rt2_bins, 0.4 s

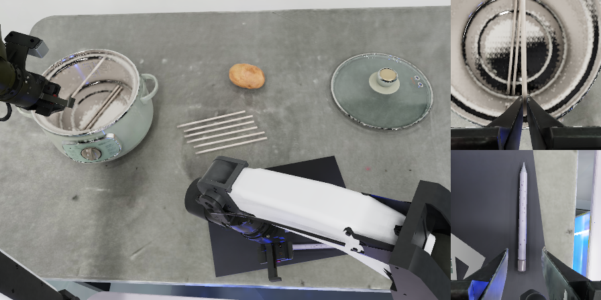R 182 -47 69, 4 -44 -90, -99 -10 1, 31. L 386 391 182, 35 -11 -93, -30 -95 0, 3. Camera -3 6 720, 49 9 -87, 7 -100 -7

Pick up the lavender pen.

0 130 122 116 102 125 128 167 133 133 111 136 149 131 255
